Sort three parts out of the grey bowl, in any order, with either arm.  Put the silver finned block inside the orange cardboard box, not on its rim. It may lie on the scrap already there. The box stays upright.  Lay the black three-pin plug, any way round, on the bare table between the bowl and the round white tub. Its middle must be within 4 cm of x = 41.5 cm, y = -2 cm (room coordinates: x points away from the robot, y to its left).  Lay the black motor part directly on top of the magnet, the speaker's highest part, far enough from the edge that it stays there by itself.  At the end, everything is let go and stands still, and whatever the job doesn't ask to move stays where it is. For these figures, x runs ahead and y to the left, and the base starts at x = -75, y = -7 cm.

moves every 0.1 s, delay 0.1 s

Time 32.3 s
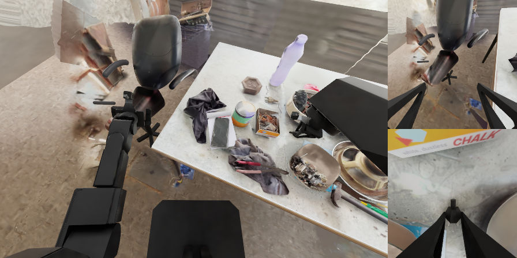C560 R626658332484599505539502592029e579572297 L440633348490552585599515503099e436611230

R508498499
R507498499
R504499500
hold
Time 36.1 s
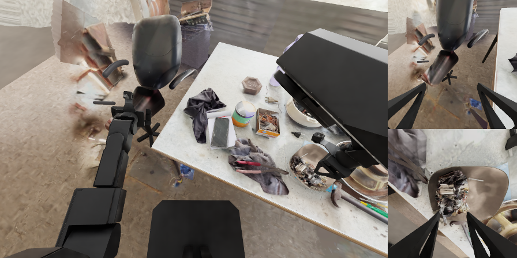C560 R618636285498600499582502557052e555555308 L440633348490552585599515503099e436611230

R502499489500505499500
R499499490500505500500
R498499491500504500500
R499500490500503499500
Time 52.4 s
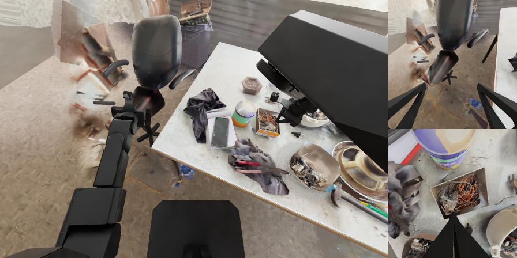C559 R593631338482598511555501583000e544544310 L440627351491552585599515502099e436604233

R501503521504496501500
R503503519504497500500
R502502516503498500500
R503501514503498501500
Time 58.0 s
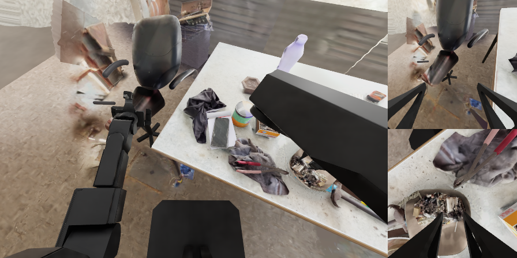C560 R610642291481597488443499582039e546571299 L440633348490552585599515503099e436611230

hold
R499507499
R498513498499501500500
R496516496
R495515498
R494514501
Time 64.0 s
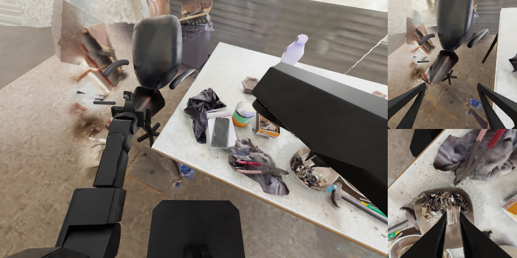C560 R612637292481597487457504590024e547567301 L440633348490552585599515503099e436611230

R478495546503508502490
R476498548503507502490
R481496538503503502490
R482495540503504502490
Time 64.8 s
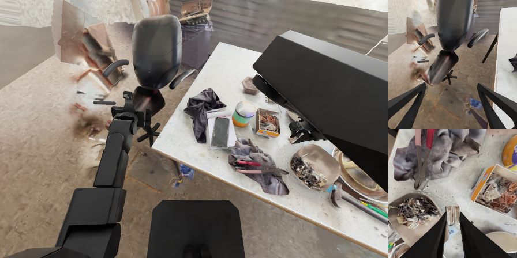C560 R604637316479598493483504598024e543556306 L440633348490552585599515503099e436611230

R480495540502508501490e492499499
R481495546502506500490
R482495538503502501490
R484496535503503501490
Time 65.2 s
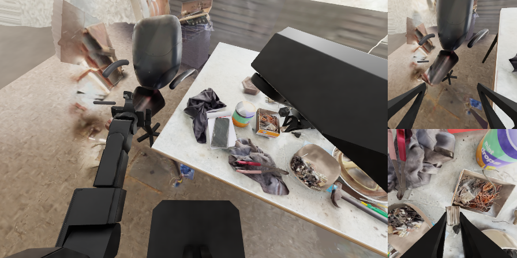C560 R598637328478597496495503600024e543555306 L440633348490552585599515503099e436611230

R487497533502507500490e501503499
R484496536503505502490e502505499
R491495530502502499490
R494499517
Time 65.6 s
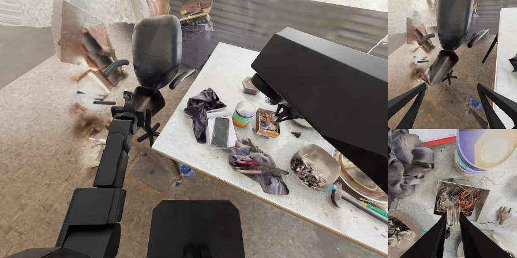C560 R593636340477597500505501600024e543556306 L440633348490552585599515503099e436611230

R498502512501503500490
R501505509500506500490
R500505509500506500490
R497505508501505501490
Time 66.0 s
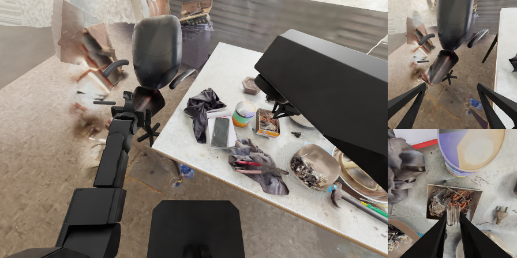C560 R592637344478598502511501599024e545556306 L440633348490552585599515503099e436611230

R495504508501503501490e504505499
R496504507500504501490e505505499
R500504507500503499490
R502501508501503500490
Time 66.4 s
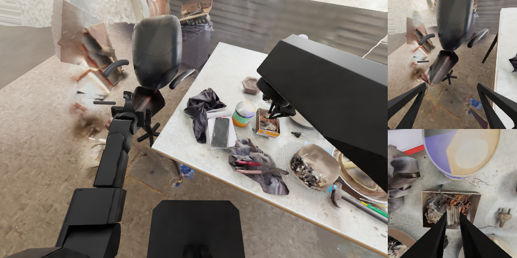C560 R590640346477597503517501599024e547558306 L440633348490552585599515503099e436611230

R501498506
R501498503
R500498502
R500498502
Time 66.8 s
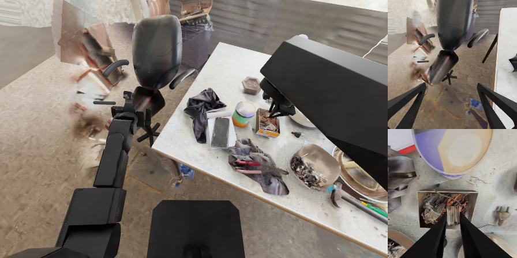C560 R590640347477597504519501598024e548559306 L440633348490552585599515503099e436611230

R500498502
R500498501
R500498501
R500498501
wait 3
R500504500
R499509499
R500510498
R499513497
R498514497
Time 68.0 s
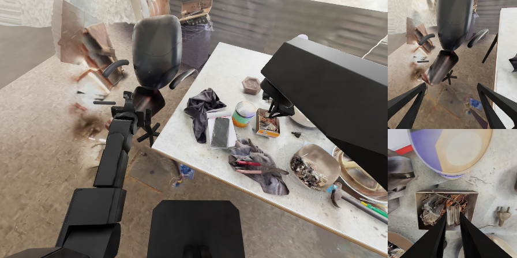C560 R591642347478597504520500598024e549559306 L440633348490552585599515503099e436611230

R498513497
R498508499500499500514
R499504500500499500512
R499503501500499500511
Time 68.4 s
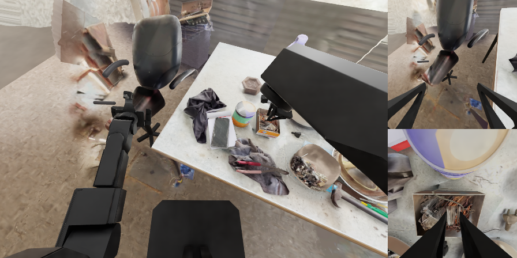C560 R590645346478597504520501598029e550561305 L440633348490552585599515503099e436611230

R499503501
R500503500
R500503499
R500502498
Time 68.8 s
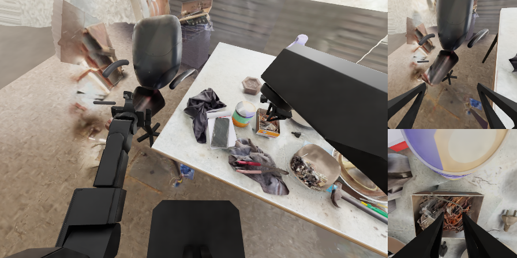C560 R590645347478597504519501598035e550561305 L440633348490552585599515503099e436611230

R500490499
R500478500
R503464498500500499508
R503451500501500498509
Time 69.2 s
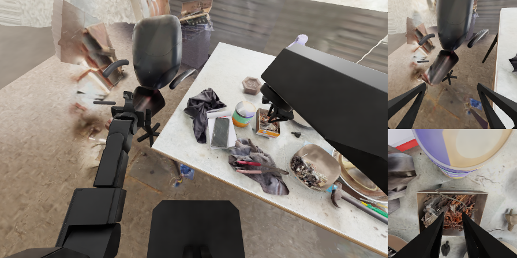C561 R590638338476597503521502598036e547555299 L439629343491552585599515502099e434606225

R503447499501500497529
R506451493500500498525
R508462489500501498528
R509469490500502497516
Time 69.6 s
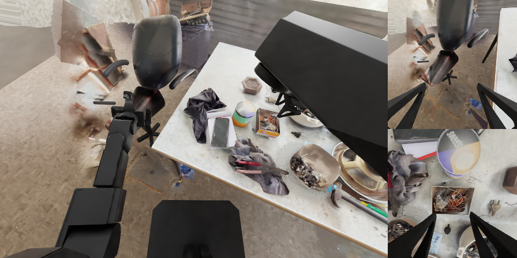C560 R593626344476597504519501598068e543550308 L440633348490552585599515503099e436611230

R503481494499500498509
R498489499
R497494501
R497494501
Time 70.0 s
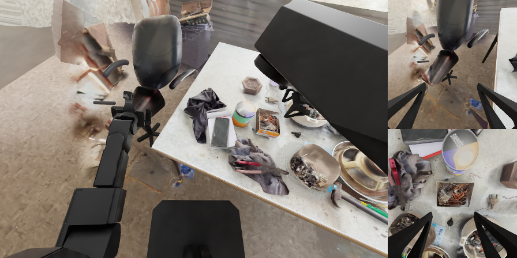C560 R595621341477597504520501598080e542547309 L440633348490552585599515503099e436611230

R497494501
R497494501
R497495503
R499496502
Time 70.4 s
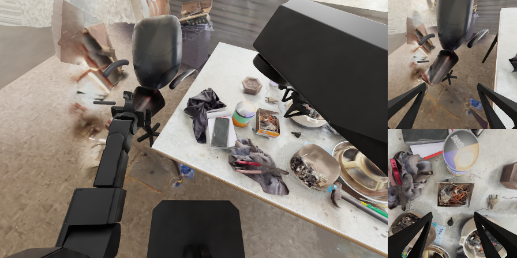C560 R594621341477597503519501598080e541547309 L440633348490552585599515503099e436611230

hold
hold
hold
hold
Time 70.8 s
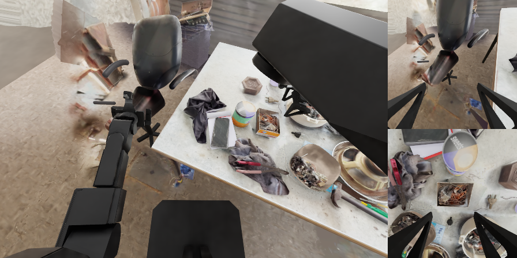C560 R594620342478597503519501598080e541546309 L440633348490552585599515503099e436611230

hold
hold
hold
hold
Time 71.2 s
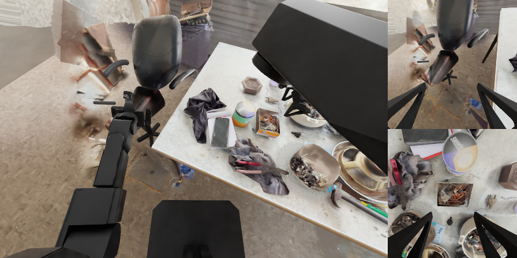C560 R594620342478597503519501598080e541546309 L440633348490552585599515503099e436611230

hold
hold
hold
hold
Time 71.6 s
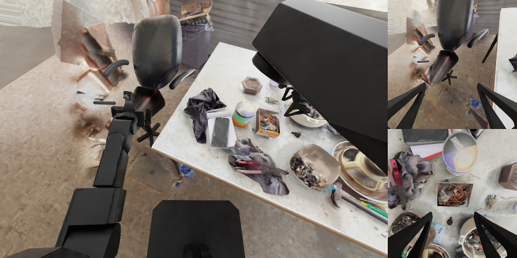C560 R594620342478597503519501598080e541546309 L440633348490552585599515503099e436611230

hold
hold
hold
hold
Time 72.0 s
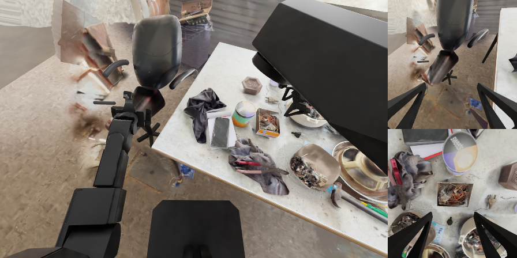C560 R594620342478597503519501598080e541546309 L440633348490552585599515503099e436611230

done
